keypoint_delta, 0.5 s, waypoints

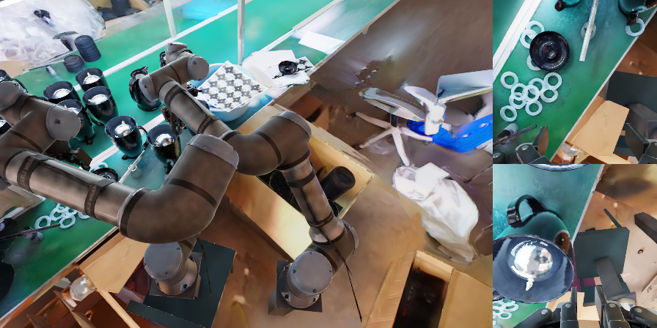R -263 804 705, -10 89 -45, 93 -8 -37, 24. L -540 725 466, 0 100 0, 99 0 -12, 88. Camera 1045, 2 83 56, 100 -2 0

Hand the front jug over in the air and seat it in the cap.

R486505499496498498504497495 L500500500
